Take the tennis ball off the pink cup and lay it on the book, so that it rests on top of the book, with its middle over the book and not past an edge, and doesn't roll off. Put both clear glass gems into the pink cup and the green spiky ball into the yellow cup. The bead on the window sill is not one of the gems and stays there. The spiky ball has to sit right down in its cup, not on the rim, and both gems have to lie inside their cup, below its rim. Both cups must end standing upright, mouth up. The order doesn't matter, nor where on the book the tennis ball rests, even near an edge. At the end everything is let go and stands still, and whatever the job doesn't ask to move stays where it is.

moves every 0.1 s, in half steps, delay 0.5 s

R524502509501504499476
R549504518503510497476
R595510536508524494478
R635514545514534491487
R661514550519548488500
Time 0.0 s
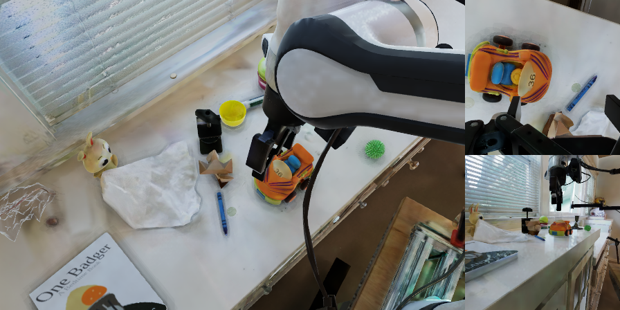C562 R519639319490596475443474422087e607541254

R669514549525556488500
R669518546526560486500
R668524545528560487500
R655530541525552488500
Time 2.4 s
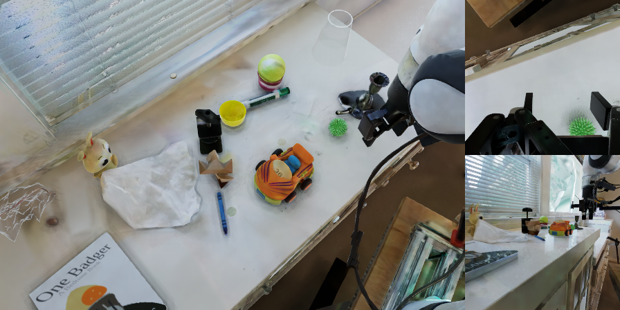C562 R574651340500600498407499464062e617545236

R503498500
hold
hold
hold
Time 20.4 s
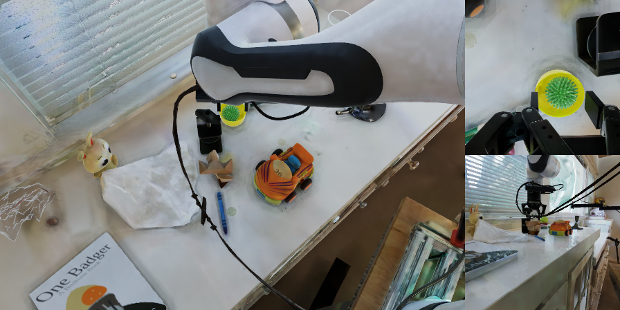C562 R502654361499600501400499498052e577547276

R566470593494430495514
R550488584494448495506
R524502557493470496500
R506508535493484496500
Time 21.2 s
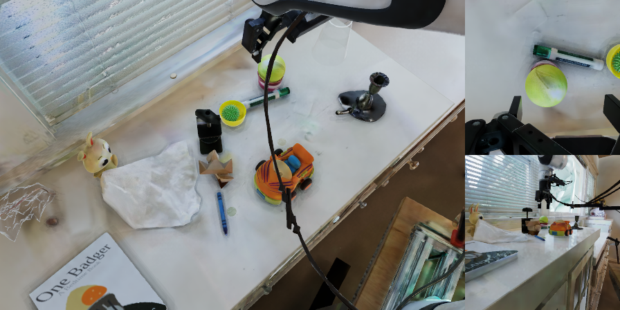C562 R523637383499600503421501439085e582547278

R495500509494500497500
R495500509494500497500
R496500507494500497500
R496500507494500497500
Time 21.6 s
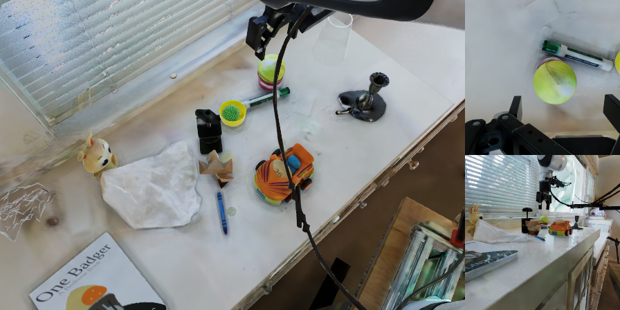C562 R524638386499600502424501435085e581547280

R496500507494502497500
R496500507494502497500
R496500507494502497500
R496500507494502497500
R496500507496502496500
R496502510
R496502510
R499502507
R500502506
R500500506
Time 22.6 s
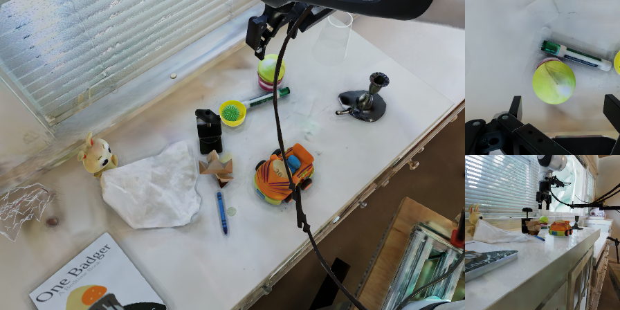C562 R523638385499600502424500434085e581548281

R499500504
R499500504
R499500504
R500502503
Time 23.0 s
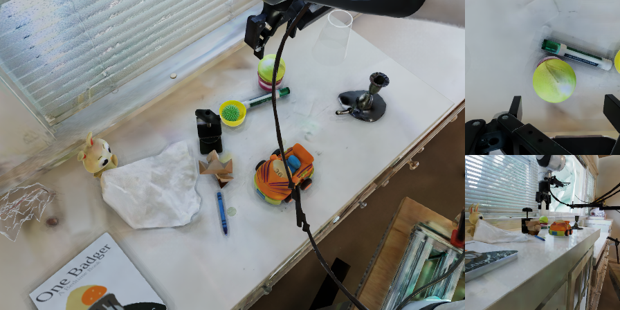C562 R523638386499600501424500434085e580548282

R500502503
R500502503
R500500503
hold
R500500503
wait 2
R501518501
R503536500
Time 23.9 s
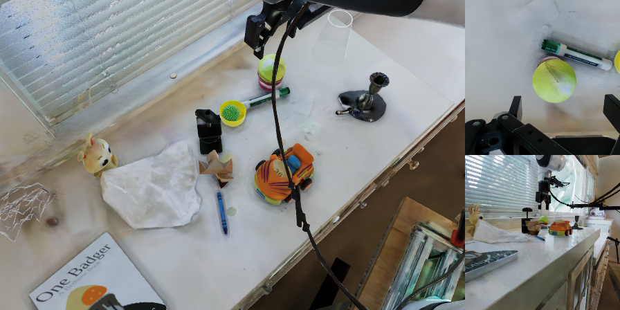C562 R523638386500600500424500434085e580548282

R503554500
R501562499
R500552500
R500546500
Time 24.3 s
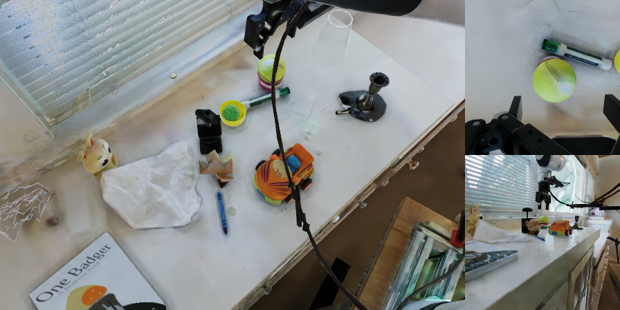C562 R523639386500600500424500434085e580549282

R500540500
R500536497
R500532497
R500528497
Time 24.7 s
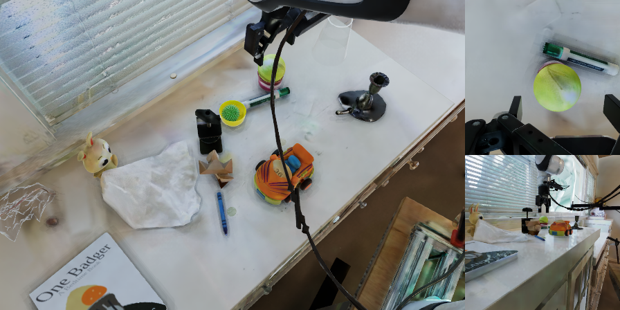C562 R523645386501600498424500435085e578550284

R499526499504500504500
R497526497504500504500
R497526497504500504500
R497524497503500506500
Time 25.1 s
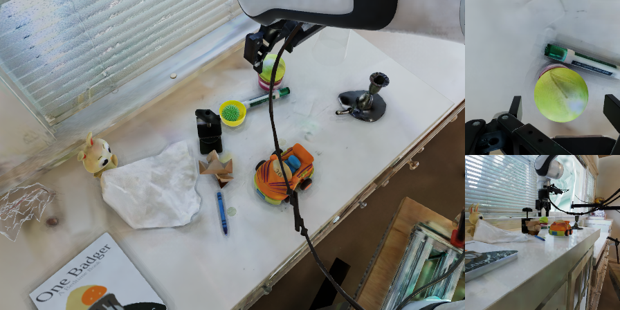C562 R524650386502600498424500435085e577551286

R499516499503500506500
R499510499506500505500
R499506499506500505500
R499506499506500505500
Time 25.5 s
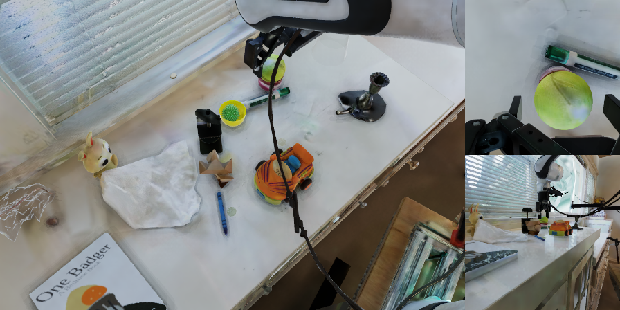C562 R524653386502600498424501435085e577551286

R498506496504500504500
R498506496504500504500
R498506496504500504500
R498506496504500504500
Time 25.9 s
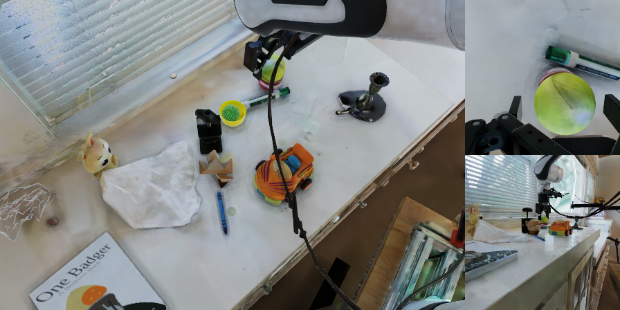C562 R524655386502600498424500435085e576552287

R500506497504500504500
R500504494
R501500493
R501496493
R500494494
R500494494
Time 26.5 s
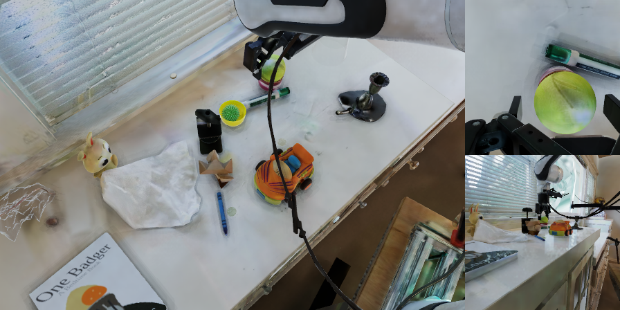C562 R523656387502600499424500435085e576552287

R501494493
R501494493
R501494493
R501494493
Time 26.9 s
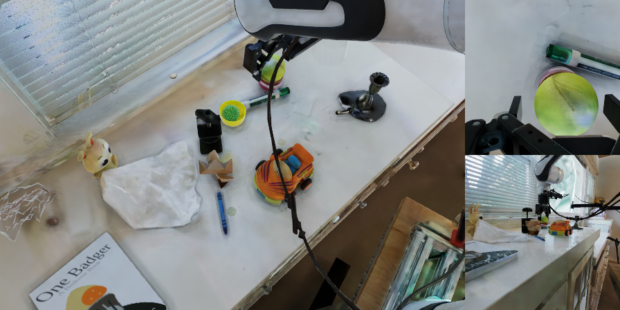C562 R523657387501600499424500435085e576552287

R501496493
R501496493
R501496496
hold
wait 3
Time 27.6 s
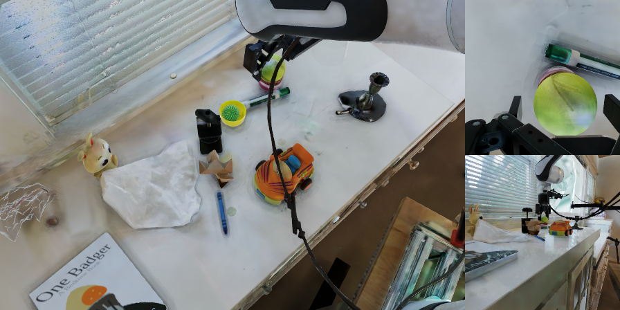C562 R523656387501600500424500435085e576551286

R500500497500498500460
R500500497500498500460
R499500499500498500460
R500500500500498500460
R500500500500498500460
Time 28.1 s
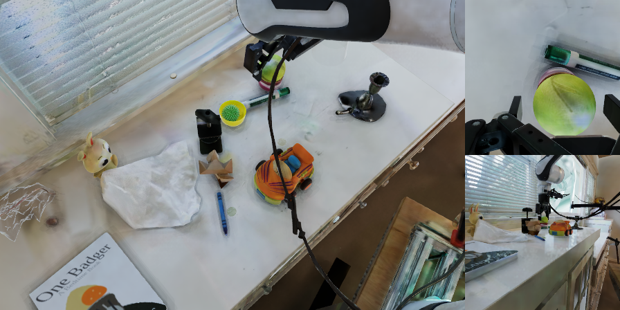C562 R523656386500600500424500435085e577551286

R500500500500498500460
R500500500500498500460
R500500500500498500460
hold
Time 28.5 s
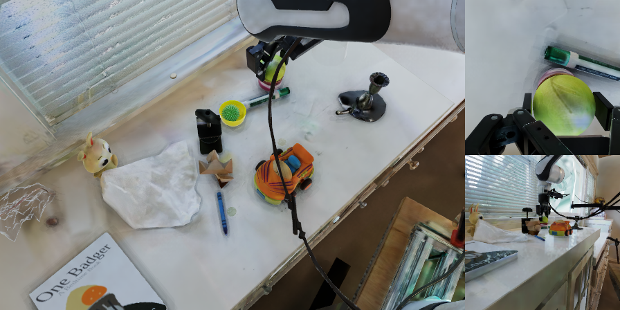C562 R523656386500600500424500435064e577551286

hold
hold
hold
R500474500
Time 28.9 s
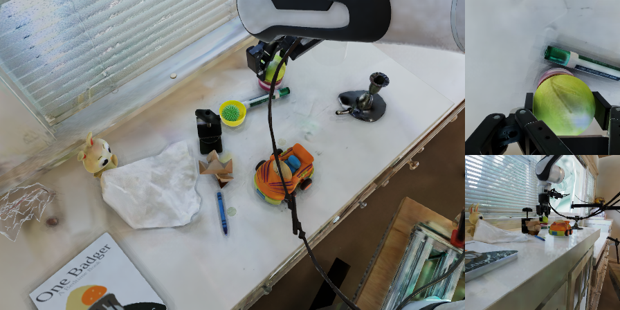C562 R523656386500600500424500435061e577551286

R500446500
R493398490
R488356481
R465340446
R447342419
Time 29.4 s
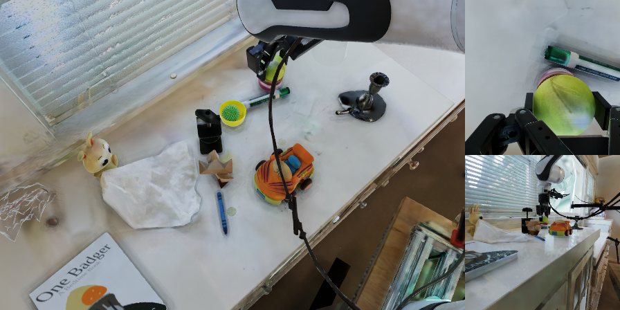C562 R523656386500600500424500435061e577551286

R426378386498506496490
R414410366498506493490
R409448357500508492490
R412476354500508489490
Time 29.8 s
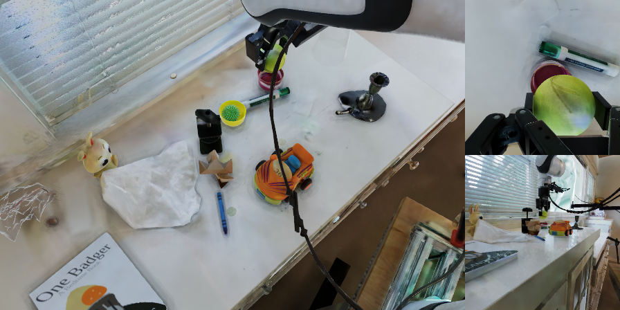C562 R521644385498600501425499434061e579548282

R417498354500508489490
R421508355502508489490
R422516358502508489490
R419520361504508490490
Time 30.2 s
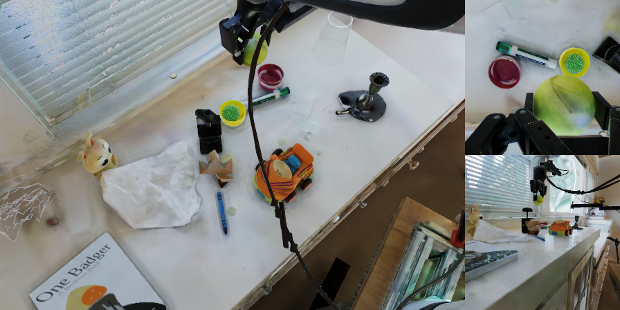C562 R508624368495600500427496432061e583545272

R416526366505508491490
R412532371508510494490
R408540375508510494490
R406548378508508494490
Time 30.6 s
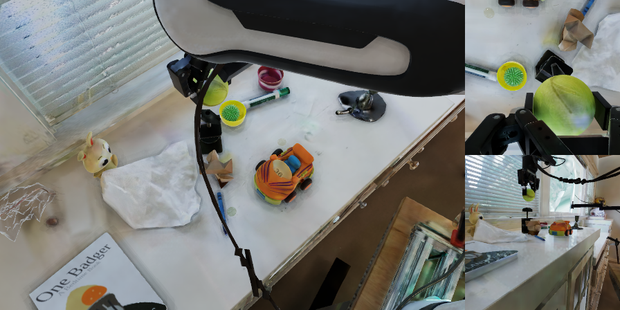C562 R492623346496600498427496432061e584543267

R400556381507508495490
R396562383507508495490
R393570386507508495490
R392572387507508495490
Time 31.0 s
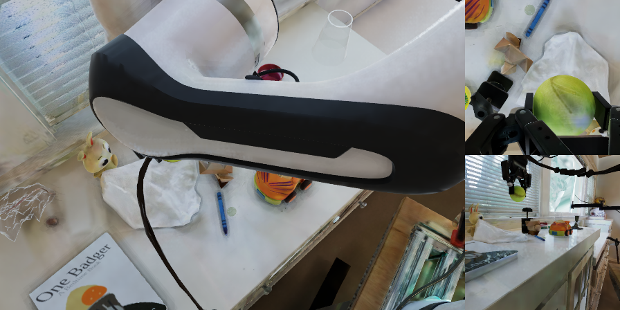C562 R476627319498600496427496432061e581543262

R392574399507508495490
R393574407506508497490
R409570436506508497490
R425568461506508497490
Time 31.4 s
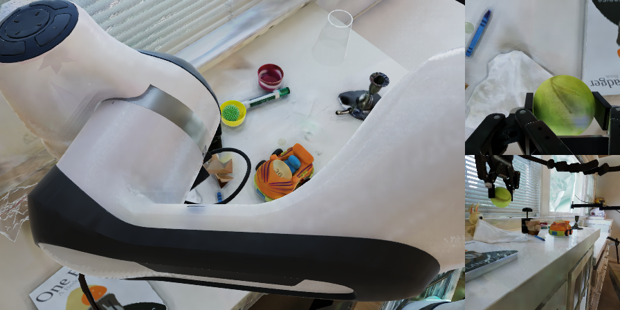C562 R462634296498600497427497432061e576544261

R446558491506508497490
R462548509507508498490
R471538517506508500490
R477530517506508500490
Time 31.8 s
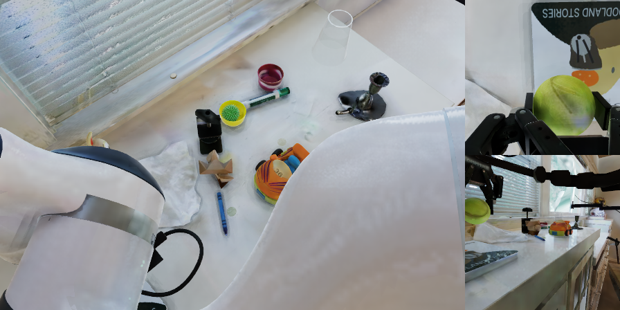C562 R450646276499600497427498432061e567548261

R481518518506508500490
R484512518507508498490
R487506518507508498490
R487504518507508498490
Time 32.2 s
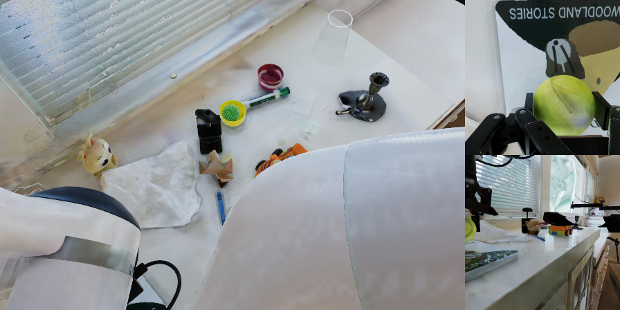C562 R445654270500600497427498432061e560551262

R487504518507508498490
R487504518507506498490
R487504518507506498490
R485504516507506498490
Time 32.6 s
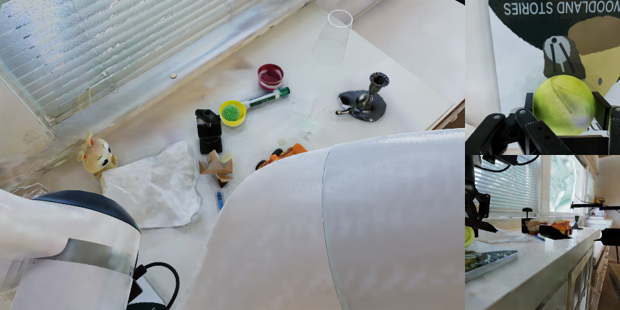C562 R444657270499600497426498433061e558552262

R485504516507506498490
R486504515507506498490
R486504515507506498490
R486504515507506498490
R486504515506506497490
R486504515506506497490
R486504512504506498490
R486502512504506498490
R486502512504506498490
R486502512504506498490
R488502510
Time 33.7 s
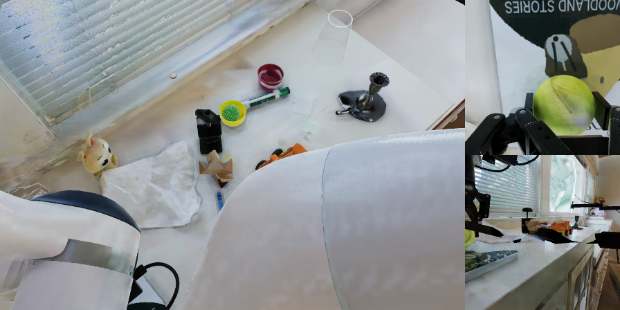C562 R444657271500600498426498433061e558552262

R488502510
R488502510
R488502510
R488502510
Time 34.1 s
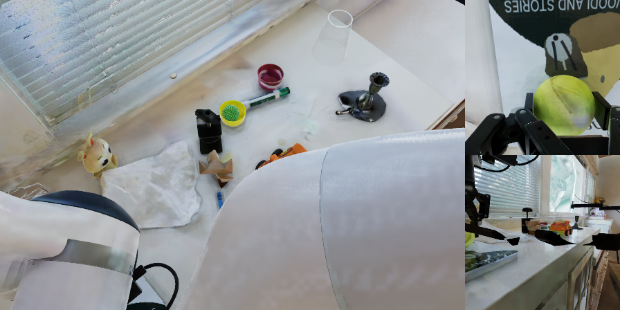C562 R444657271500600498425499433061e558552262

R488502508
R492502506
R497502503
hold
R503502503
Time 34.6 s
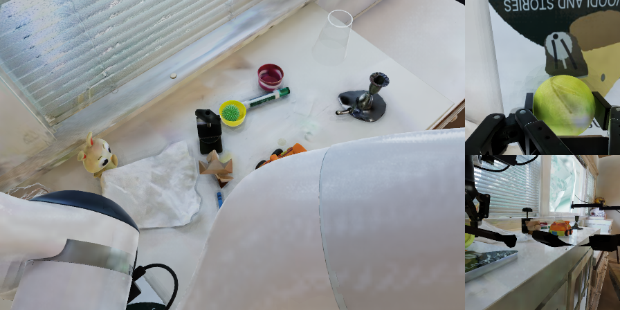C562 R443657272500600499425499434061e557553263

R504502501
R504502501500500497525
R504502501500500497525
R504502501500500497525
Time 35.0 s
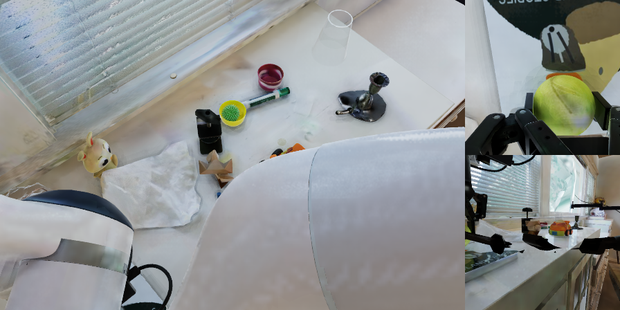C562 R442657272499600500424499435061e556553263

R504502501500500497520
R504502501500500497512
R504500501
R504500501
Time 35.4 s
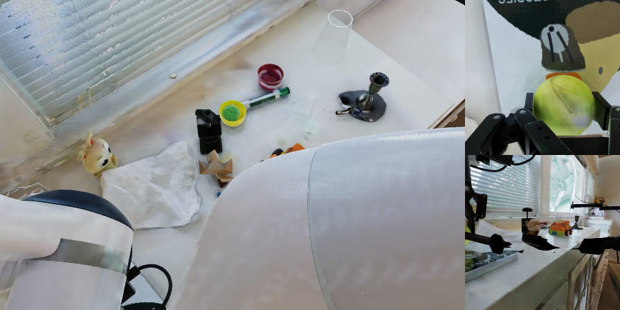C562 R441657272499600500424499435064e556553263

R504498501
R504498501
R506498500
R506498500
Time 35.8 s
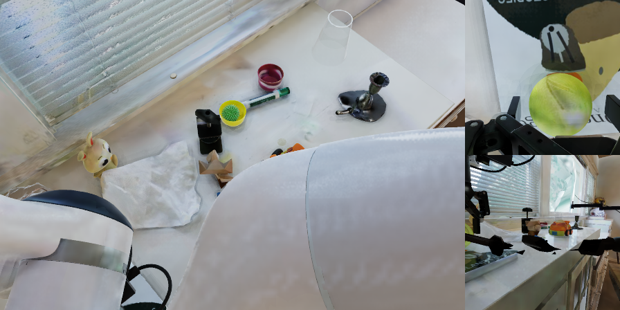C562 R441658272499600500424499435087e556553263

R506498500
R506498500
R506472500
R503444500
R516408506500496500500
R530382514
R578392536502476504460
R618412554502456504460
R656456570503436506460
R682492577502422507460
